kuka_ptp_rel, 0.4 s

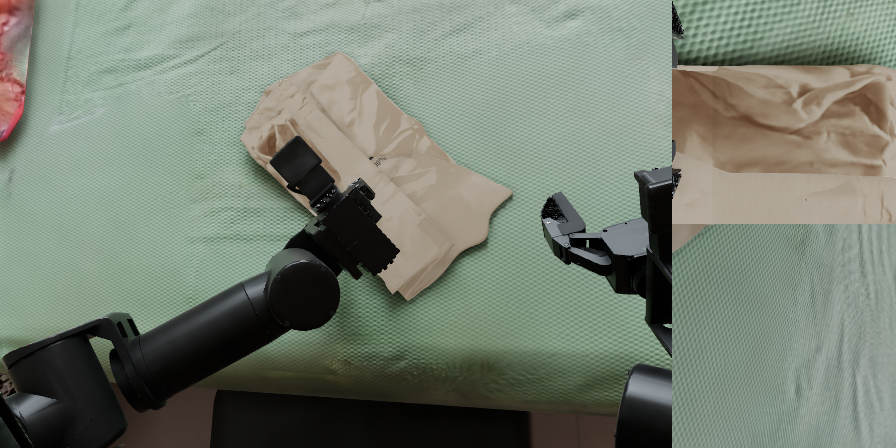R joints 31 -8 -23 -130 -2 40 34, 365 -342 160, 78 19 -59, 24 -97 0, 82. L joints -21 1 -63 -71 76 -16 85, 383 8 22, 37 33 -87, 67 -74 0, 46. Camera 132 -197 853, 26 23 -94, 3 -97 -23

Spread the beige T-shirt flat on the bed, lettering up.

L: PTP_REL {A1 -0.30, A2 -0.02, A3 -0.04, A4 0.15, A5 0.23, A6 0.10, A7 -0.04}
L: GRIP(45.0)
